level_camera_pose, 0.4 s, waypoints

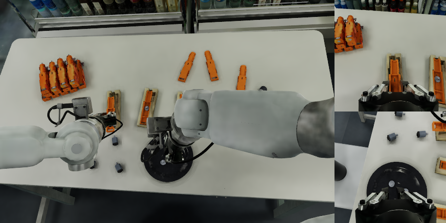R -114 821 244, -35 94 -4, -11 0 99, 18. L -299 822 398, -4 79 61, 100 1 6, 26. Camera 872, -12 90 43, 99 13 0
R472705311465594496489500599018 L425705350496579561600501506026

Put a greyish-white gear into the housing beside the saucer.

R469709311465594496489500599019 L424707355496583555600500508012
